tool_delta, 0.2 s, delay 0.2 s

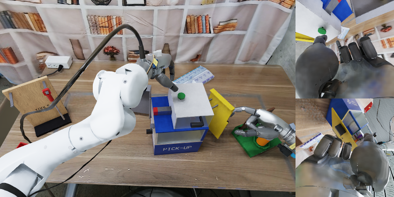R 306 572 342, -93 37 -4, 4 -1 -100, 57, tips -64 -122 239, -60 -192 240, -21 -135 138, -1 -137 134, 13 -143 127. L 81 453 426, 36 93 5, -14 0 99, 34, tips -66 143 218, -65 187 218, -33 154 123, -15 157 118, 1 164 112. Camera 789, 0 78 63, 100 0 0

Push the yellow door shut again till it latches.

R486515534501500501502t500500500i500501500 L543523490497498494502t500500500i500500500
